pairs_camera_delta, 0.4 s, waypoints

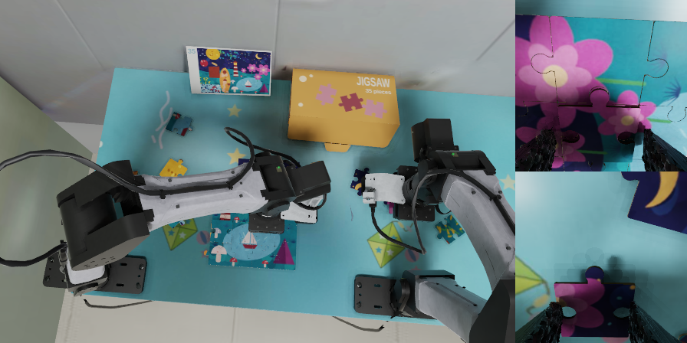R 293 63 837, 1 27 96, 9 -96 27, 44. L 17 83 845, -1 26 97, -4 97 -26, 56. Camera 854, 0 -27 -96

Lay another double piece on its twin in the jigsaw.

R: position x=-25 y=-10 z=-27 rotation rx=-0.4 ry=+0.1 rz=+0.0 grip=-7 | L: position x=-22 y=-31 z=-31 rotation rx=-0.1 ry=+0.7 rz=+2.8 grip=+11
